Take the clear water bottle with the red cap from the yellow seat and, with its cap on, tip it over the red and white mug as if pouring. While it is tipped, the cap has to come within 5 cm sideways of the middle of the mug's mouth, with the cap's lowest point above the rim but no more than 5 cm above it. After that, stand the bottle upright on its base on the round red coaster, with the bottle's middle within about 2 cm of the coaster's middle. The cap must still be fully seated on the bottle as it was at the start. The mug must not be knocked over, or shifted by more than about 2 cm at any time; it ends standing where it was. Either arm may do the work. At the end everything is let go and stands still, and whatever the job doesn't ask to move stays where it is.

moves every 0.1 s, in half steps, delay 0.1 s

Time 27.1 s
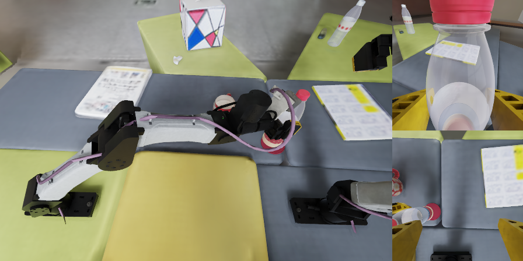C557 R610567339501589545600503491094 L578608332594517530531497405064

L519484487517506492490
L516478488514504493490
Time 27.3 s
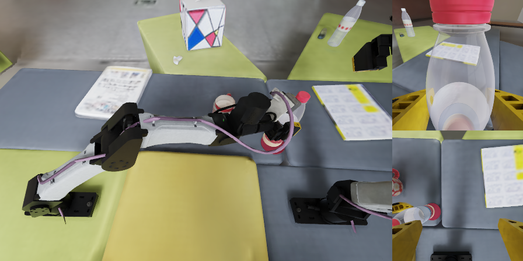C557 R610567339501589545600503491094 L579610332594516529530499405064

L514476489512504492490
L511476490510502491490
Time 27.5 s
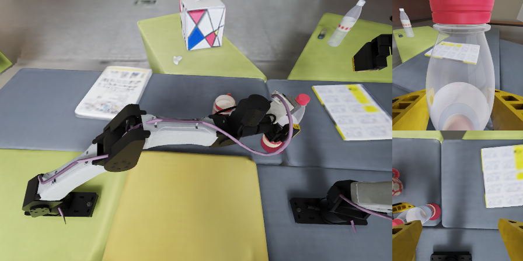C557 R610567339501589545600503491094 L579611332594516529529501404064

L511480490509502491490
L511488490508502492490
